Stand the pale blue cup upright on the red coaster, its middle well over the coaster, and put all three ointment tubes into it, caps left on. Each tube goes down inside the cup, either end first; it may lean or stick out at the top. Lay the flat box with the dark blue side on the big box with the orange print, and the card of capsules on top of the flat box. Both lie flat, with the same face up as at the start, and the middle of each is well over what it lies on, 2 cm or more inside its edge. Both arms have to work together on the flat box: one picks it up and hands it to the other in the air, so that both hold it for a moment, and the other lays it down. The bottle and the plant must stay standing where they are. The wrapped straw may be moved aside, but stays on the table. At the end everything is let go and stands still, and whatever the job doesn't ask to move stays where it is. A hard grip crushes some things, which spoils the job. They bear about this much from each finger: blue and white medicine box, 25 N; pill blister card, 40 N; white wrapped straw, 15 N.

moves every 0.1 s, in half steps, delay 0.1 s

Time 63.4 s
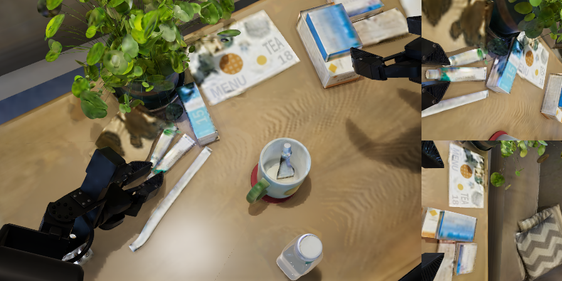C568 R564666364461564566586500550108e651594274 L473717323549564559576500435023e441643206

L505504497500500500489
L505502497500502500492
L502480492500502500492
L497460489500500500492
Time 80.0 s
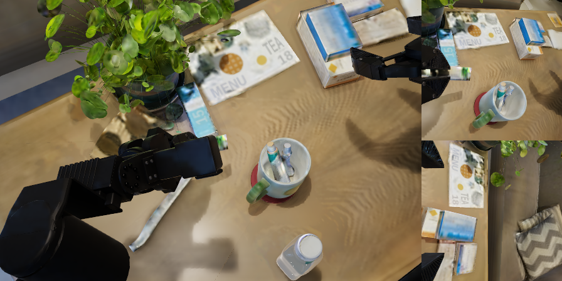C568 R564666364461564566586500550108e651594274 L493682321543578546520541411012e431632215

L539480494504532524500
L536482498504532524500
L536484498504532524500
L533488501504532524500
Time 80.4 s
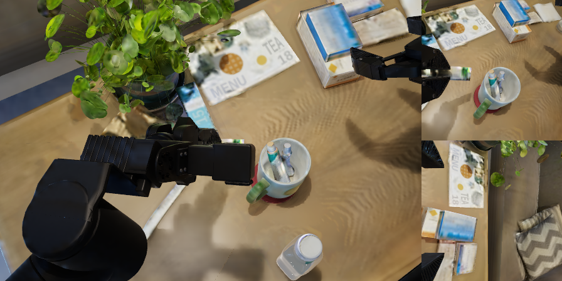C568 R564666364461564566586500550108e651594274 L501677320538584538490545411012e430626225

L533492501504532524500
L534494503504530524500
L534496505501530525500
L534498505501532525500
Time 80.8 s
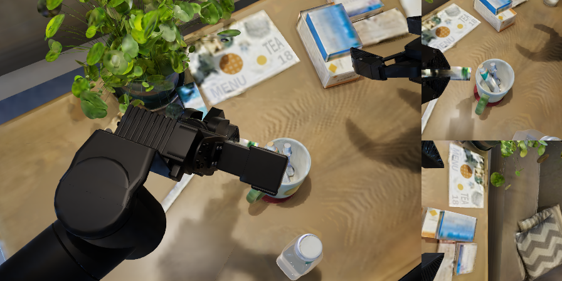C568 R564666364461564566586500550108e651594274 L507676321532589533467543416012e432622233

L531498509504532524500
L531500509504530524500
L531502509503530526500
L533500507503532526500
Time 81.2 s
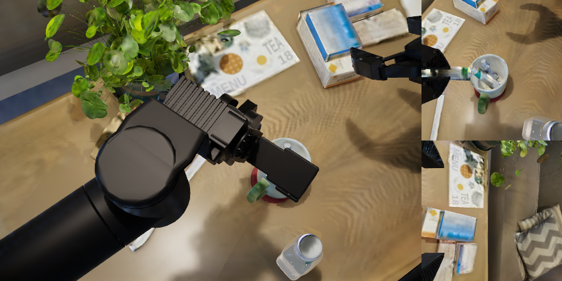C568 R564666364461564566586500550108e651594274 L514675322524593529443538427012e437616243

L531500507503532526500
L529500508504530524500
L529500508504530524500
L526520503503522519500
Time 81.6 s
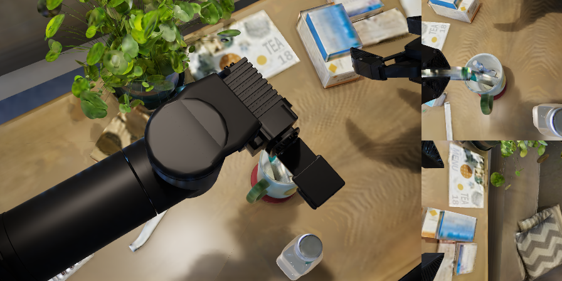C568 R564666364461564566586500550108e651594274 L521674324513595527420526445012e444611253

L527540499503514513500
L522558489500506506500
L521562485
L510544486
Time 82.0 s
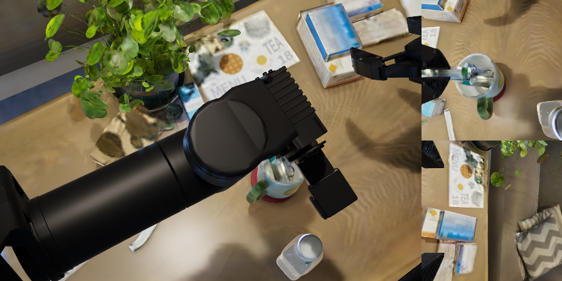C568 R564666364461564566586500550108e651594274 L526682323510595528416523451012e449611256

L511538489
L512536493
L511540489
L507530491
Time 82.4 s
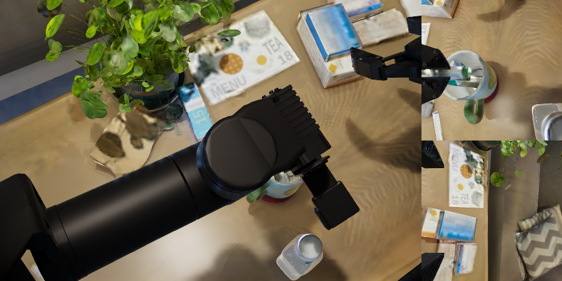C568 R564666364461564566586500550108e651594274 L528688322510595528416523451012e451614256

L504524493
L505522495e512520493
L505522495e512522493
L508518494
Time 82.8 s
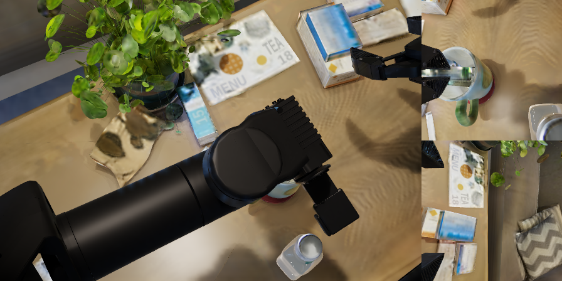C568 R564666364461564566586500550108e651594274 L529693321509596528416523451012e453617255

L505514495
L505516497
L505516497
L503512497499500502509
